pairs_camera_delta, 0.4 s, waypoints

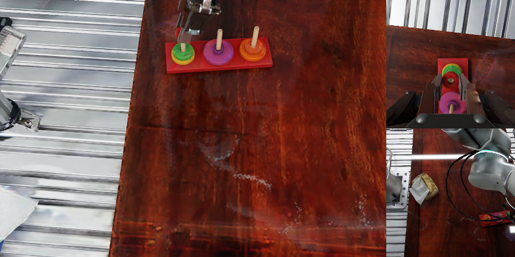R -13 -157 616, -26 50 83, -7 -86 50, 25. Camera 557, 1 -45 -89

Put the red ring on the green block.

position x=-2 y=-2 z=+2 rotation rx=+3.8 ry=+13.2 rz=-7.3 grip=-24
